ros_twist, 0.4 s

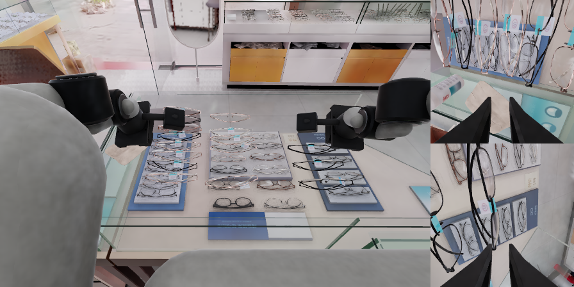R 466 -236 277, 48 -7 -87, 86 -13 49, 16. L 440 233 298, 35 -3 -93, -93 -6 -35, 18. Base. Camera 64 61 668, 70 1 -71, 0 -100 -1

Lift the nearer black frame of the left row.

right_twist: {linear: {x: -0.014, y: 0.001, z: 0.031}, angular: {x: 0.00, y: -0.01, z: 0.00}}
right_gripper: {position: 0.018}
left_twist: {linear: {x: 0.175, y: -0.059, z: -0.062}, angular: {x: 0.13, y: -0.31, z: 0.16}}
left_gripper: {position: 0.017}
cmd_vel: {linear: {x: 0.000, y: 0.000}, angular: {z: 0.000}}
